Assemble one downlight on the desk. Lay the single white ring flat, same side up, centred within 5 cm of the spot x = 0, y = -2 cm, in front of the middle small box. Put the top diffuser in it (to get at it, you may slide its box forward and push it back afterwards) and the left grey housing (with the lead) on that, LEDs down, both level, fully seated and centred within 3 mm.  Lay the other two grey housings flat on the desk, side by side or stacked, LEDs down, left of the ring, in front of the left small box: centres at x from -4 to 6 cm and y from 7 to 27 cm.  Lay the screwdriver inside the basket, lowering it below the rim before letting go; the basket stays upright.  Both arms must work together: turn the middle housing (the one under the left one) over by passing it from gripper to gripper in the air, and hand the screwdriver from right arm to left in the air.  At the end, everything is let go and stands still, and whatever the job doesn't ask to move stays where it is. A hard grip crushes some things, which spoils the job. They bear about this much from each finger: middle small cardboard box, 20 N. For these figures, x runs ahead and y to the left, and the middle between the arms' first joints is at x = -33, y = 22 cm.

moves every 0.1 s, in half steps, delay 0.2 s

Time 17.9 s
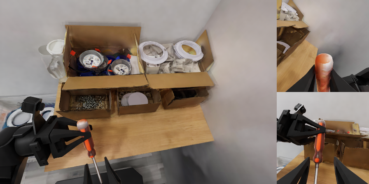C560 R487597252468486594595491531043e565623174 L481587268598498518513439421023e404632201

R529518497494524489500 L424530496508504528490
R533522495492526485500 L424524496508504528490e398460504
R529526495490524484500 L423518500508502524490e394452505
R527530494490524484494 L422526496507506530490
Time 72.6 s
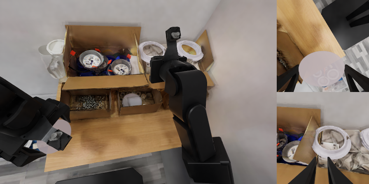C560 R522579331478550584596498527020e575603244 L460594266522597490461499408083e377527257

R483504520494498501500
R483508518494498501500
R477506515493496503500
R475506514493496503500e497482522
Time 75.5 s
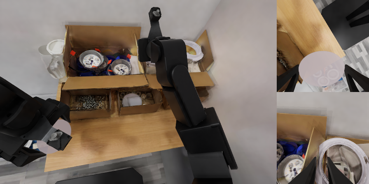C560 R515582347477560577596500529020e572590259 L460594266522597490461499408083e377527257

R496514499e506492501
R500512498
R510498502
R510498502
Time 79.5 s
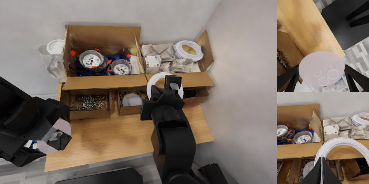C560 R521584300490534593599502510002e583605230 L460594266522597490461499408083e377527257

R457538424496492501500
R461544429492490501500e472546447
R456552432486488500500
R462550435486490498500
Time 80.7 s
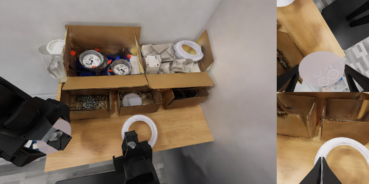C560 R504612274476554581595497530002e580615211 L460594266522597490461499408083e377527257

R497546493488492496500
R497536495490494498500e508496487
R499528494492496499500e504500486
R503524494
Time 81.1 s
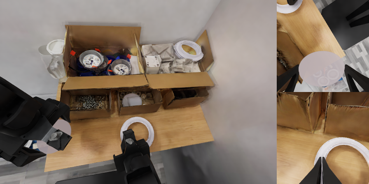C560 R503619274471560575593498537002e582613211 L460594266522597490461499408083e377527257

R503520496
R503524494
R503524494
R503524494
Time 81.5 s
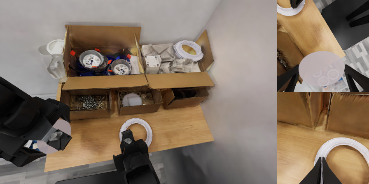C560 R503622274471560575593498537002e583613210 L460594266522597490461499408083e377527257

R501520494
R501512494
R501508492
R499506492
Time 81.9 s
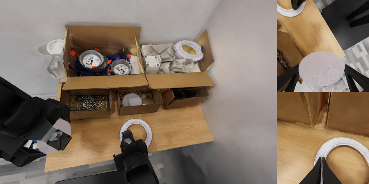C560 R503624274472560574593498537002e583613209 L460594266522597490461499408083e377527257

R499508492
R499506492
R499504494
hold
hold
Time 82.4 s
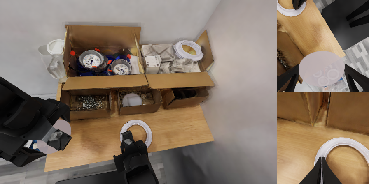C560 R503625274472561574593498537002e583613209 L460594266522597490461499408083e377527257

R498500498498500502525
R498500498498500502525
R500498500500500502516
hold
hold
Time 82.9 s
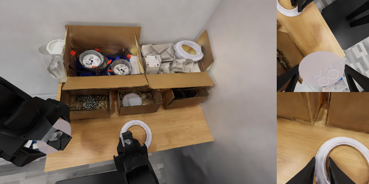C560 R503625273471562573593499537025e583613208 L460594266522597490461499408083e377527257

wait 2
R500472502
R500444502
R500410522513498510508
R504400537519500519508
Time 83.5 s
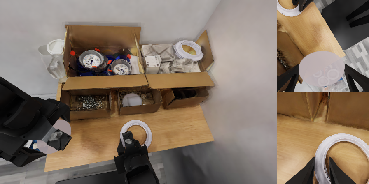C560 R504624272473566570593499537025e584612209 L460594266522597490461499408083e377527257

R515426531514502514500
R515432533512500514511
R516426539514500516510
R523418546518502517506e514484512
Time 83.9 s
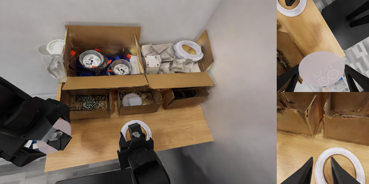C560 R504611277465558573592509538037e585610213 L460594266522597490461499408083e377527257

R519420548512502514513e504490523
R514426549506502513512
R504424549506500511507
R506434554497502504515
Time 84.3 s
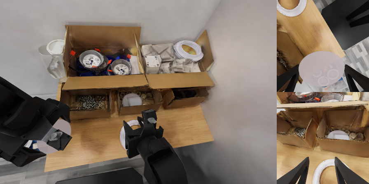C560 R507599285459551576591518538052e587607218 L460594266522597490461499408083e377527257

R499440559490498500514
R498440564494500499508
R498450562488502496515 L526516500500490498500
R490458559479498495515 L553530500501480494500
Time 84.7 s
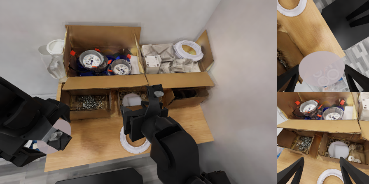C560 R507587294457555572590520539066e584602233 L460594266522597490461499408083e378528257

R482454562481496495509e487428595 L563540488499484494500
R476460563485494495512e490424586 L568540481497484495500
R478472559485492490511 L567536488499480496500
R489478559488496488507 L565536488499484494500
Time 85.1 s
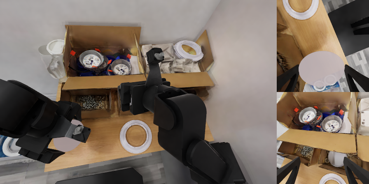C560 R503579303455565561588524540084e581592249 L470599268526596496479501402083e383533261

R476482559491494491508e485436554 L563540486497484493500e545558525
R459486556493488491508e481436556 L564540490499480496500e547562524
R465488553496488487504 L569532489497480493500
R459494554497488491500 L576518496499482492500
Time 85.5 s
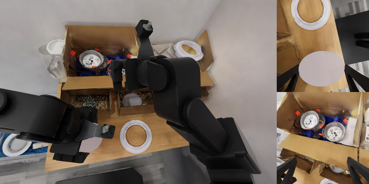C560 R499575313457572554587519545097e578581259 L481608268529596500496502400083e392540266

R439506553499482492500e464460545 L576514508502478490500
R438508547501482492500e469452542 L571514509500480490500
R452506549506484489500 L569512513499480492500
R446510548508482491500 L569506523501476492500
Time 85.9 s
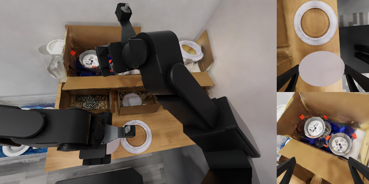C560 R490575322455575549582514555097e573574267 L494612268532594504511501401083e403549269

R436518542506482491500 L568502521499480492500e554542507
R457510530503490494500e474466526 L547500512499488494500e534536501
R469502527505494495500e484460522 L529506511499492494500
R477500527508492491500 L520508513
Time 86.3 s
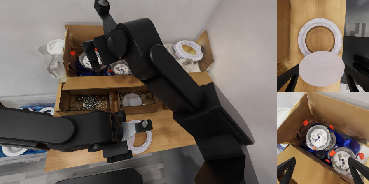C560 R479577329452574546575509565097e568570272 L505614270535593508524500403083e411554271

R481504529505494493500 L520512511
R478506525503494496500 L519512505498498498500
R471500518505494497500 L514512504
R477498515505496497500e484476514 L512512504
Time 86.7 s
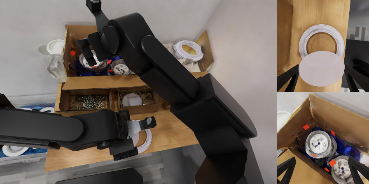C560 R477578333452575546572504569097e565565274 L508616273536593510526500403083e414557271

R480498513505494497500e488474512 L512512504500498500500
R484498512503494496500 L510512502
R485500516503498496500 L510512500
R482502511503496496500 L508512501
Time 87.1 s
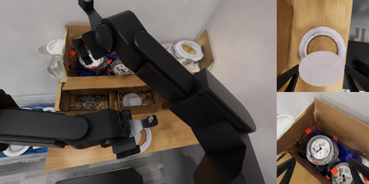C560 R474578335451574546570501572097e563564276 L509617274536593510527500404083e415558271

R481496507 L508510501e507518497
R489494506 L504508499e504516499
R493494505 L505508495
R491496503 L506498499
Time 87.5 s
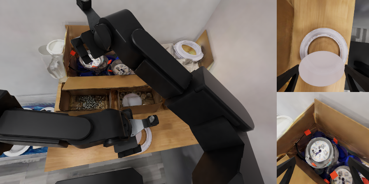C560 R473579336451575546569500573097e562563277 L510619274535593510527500404083e416559270

R491496503 L506498501
R491496503 L506498501
R496496501
hold
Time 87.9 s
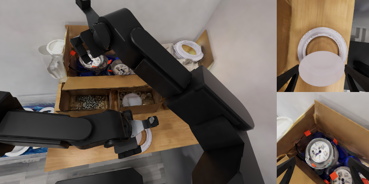C560 R472579336451574546568500573097e562562277 L510619274535593510527500404083e416560270

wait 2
L516502503
L525506506
L529508507
L521508507
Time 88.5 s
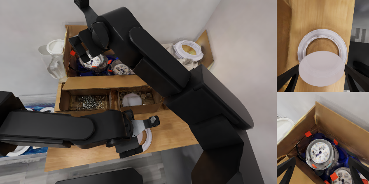C560 R471578336451574546568499573097e561562277 L513619274536593510527500404083e418561270

L511508510
L505512507
L503516505e503520496
L502520500e503522496
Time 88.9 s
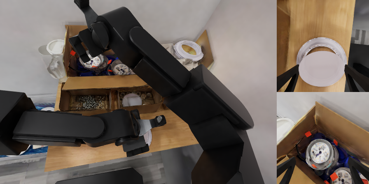C560 R471578336451574546568499573097e561562277 L516620275536593510527500404083e422562270

L504520499
L502510502
L500506502
L498506500
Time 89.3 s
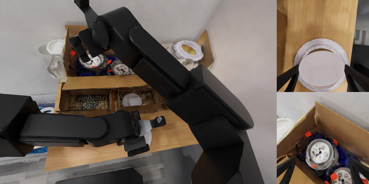C560 R471578336451574546568499573097e561562277 L517623276536593510527500404083e422565270

L498504500
L498504500
L498504498
L498504498
L498504498
hold
L496504499
L494506497
L494506497
L492506497
L494506499
L494506499
L494506499
L492506499
L494506499
L496506499
L494506499
L494506499
L496504499
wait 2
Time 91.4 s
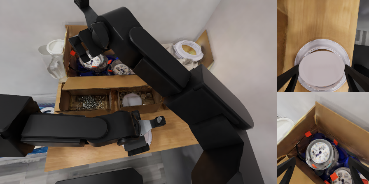C560 R471578336451574546568499573097e561562277 L517623276536593510527500404083e423565270

hold
L498500500500500500514
L498500500500500500512
L500500500500500500508
hold
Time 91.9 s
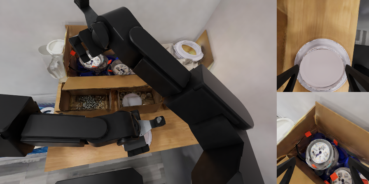C560 R471578336451574546568499573097e561562277 L516624276536593510527500404094e422565270

hold
hold
L489472494500500498500
L478446488503500496500
L483448493503502494500
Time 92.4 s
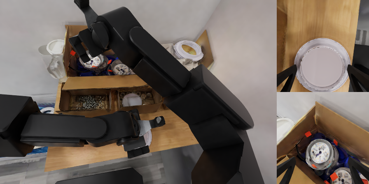C560 R471578336451574546568499573097e561562277 L516623275536593510527500404094e421565270

L472444500506502487500
L458438495505502479500
L439434490506502475500e394508481
L440434492508502473500e395512475
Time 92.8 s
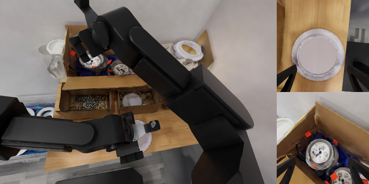C560 R471578336451574546568499573097e561562277 L508619271540591509525499403094e412564269

L449436480507504471500
L445446475506504475500
L465454488505502483500
R489526506e491502503 L490466500504500488500
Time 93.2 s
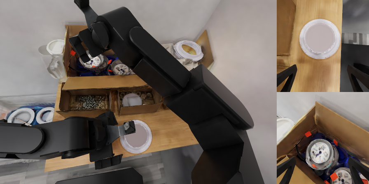C560 R471578336451574546568499573097e561562277 L495612267552584512523500403094e395565265

R478548509e483514505 L512472504504500490500
R483550505 L513474506501500492500
R478546500 L511474508501498494500
R480550499 L511474510503498494500
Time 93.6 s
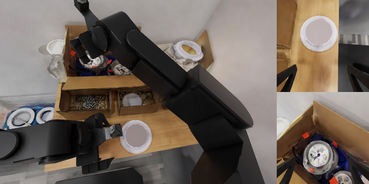C560 R470582338452573548569498573097e560563278 L492611267554583512522500403094e389565262

R482554497494498499500 L511474508503500492500
R483546495494498499500 L510482504
R486538496 L506490503
R489532494 L504494501
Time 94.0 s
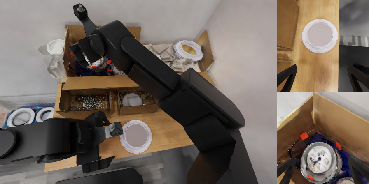C560 R468588339452574547569498573097e558565278 L493608268556582514523500403094e389566262

R491534492 L502496500
R493534495
R491534494
R491534494
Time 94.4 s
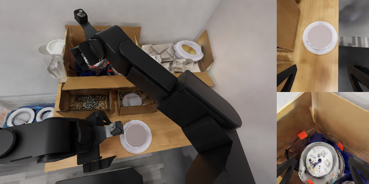C560 R467591339452574547568498573097e558567278 L494608268556581514523501403094e389566262

R491528492
R491520491
R491518492
R491518492
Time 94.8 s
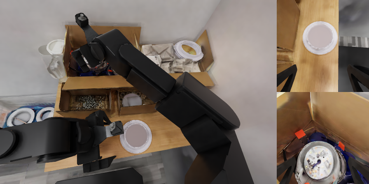C560 R467593339452574547569498573097e557568278 L494608268556581514523501403094e389566262

R491518492
R491518492
R493516493
R499510496
R502506500
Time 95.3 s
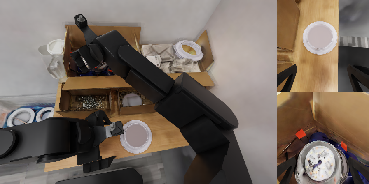C560 R466594339451574546568499573097e557568278 L494607268556581514523501403094e389566262

hold
hold
hold
hold
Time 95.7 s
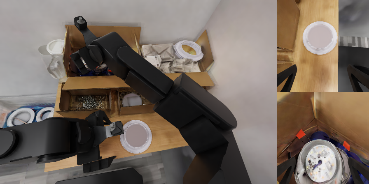C560 R466595338451574546568499573097e557569278 L494607268557581514523501403094e389566262

hold
R502500500500500500460
R500500500500500500460
R502500500500502500460
R500500500500500500460
R500500498500500500460
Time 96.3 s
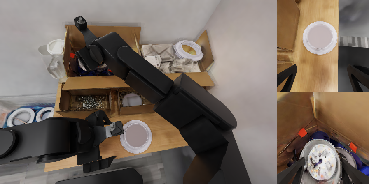C560 R466595339451574546568499573048e557569278 L494607268557581514523501403094e389566262

R500500498500500500460
R500500498500500500460
R501502496500500500460
R507474497 L481486495502502486500
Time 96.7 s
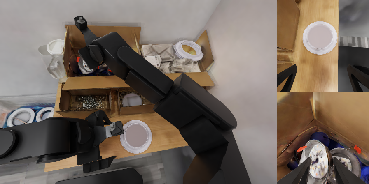C560 R466595339451574546568499573042e557568278 L494607268557581514523501403094e387566262

R512446498 L461472488503506470500
R516422488499498506460 L435472488503504466500
R521412481502500512465 L435476490503502466500
R530408466505500521468 L450476486503504468505
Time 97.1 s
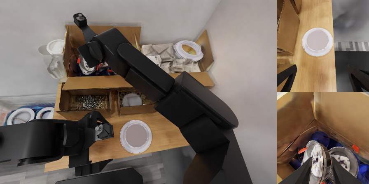C560 R467591337451576543568502574033e559567277 L489602266571569513518499402094e378567256

R528406452505500529468 L455480489504502472505
R522422451506498527469e547518469 L462488494503500480500
R518442440504496527490e544528467 L464490494503500480500e458522449
R517446434501498529490 L466488495504500476500e460524447
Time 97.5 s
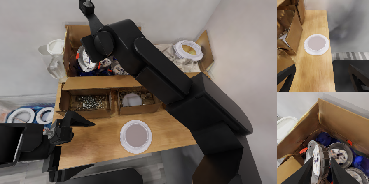C560 R472578331442568544568511573032e565567274 L480597263584553512514498401098e364570244

R522438437504498527490 L464494496502496478500
R523434435505498531490 L462496498503496478500
R519440430503498535490 L462490494506496473500
R514458437502496525490 L466500499503494480500
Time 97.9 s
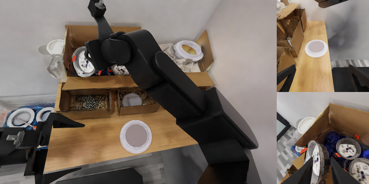C560 R474571320430557543565526572032e572573268 L475593261593535512513499401098e356573235

R510462439504498527490 L464502498502494478500
R505462430500498536490 L462492496507496469500
R501478417498496538490e513576445 L450500498505494468500
R495492418498496538490e503582442 L447506504503492470500
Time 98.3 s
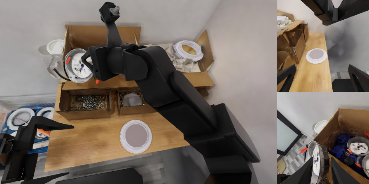C560 R475567309418541541557541571032e576582260 L470589258598512513513501401098e350576225

R482496420497496542490 L450502506503490470500
R467502414495492542490 L451502504503492468500
R467506416495492542490 L451502500505492468500
R470506420495494542490 L451504504503492470500e493526454
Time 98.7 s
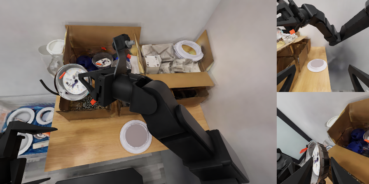C560 R473571296411522540545558569032e577597248 L461586256598485516516501401098e346579215

R474506423493494541490 L451504500503494470500e495526457
R474506421493494543490 L450504506505490468500
R476506425493494543490e462576409 L451504504505492468500
R475508427491496541490e459570404 L453502501503492470500
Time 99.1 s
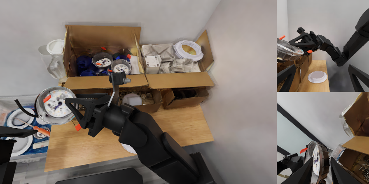C560 R467577283407499536525571566032e572612233 L452583255590459517519501402098e345583208

R488496460496500526490 L471510503500494486500
R490498464497498522490 L489514504
R490492464502498527490 L495510507
R484512459494498525490 L495508507
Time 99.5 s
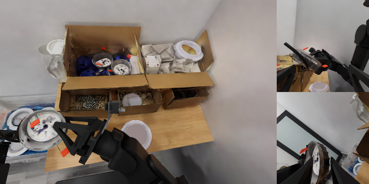C560 R464579273408481535508577564032e567623218 L447582254582446518522500402098e345586204

R487514478492500513490 L495508507
R492502487496500512490 L495508507
R494492485502500514490 L495506503
R491500480498500514490 L498504502
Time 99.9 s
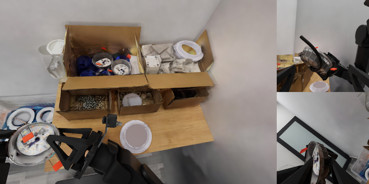C560 R462582267411471535498579561032e564626210 L446582255583447519522500402098e345586204

R492504485496500512490
R496498487498500510490
R496496489498500510490
R494496489498500510490
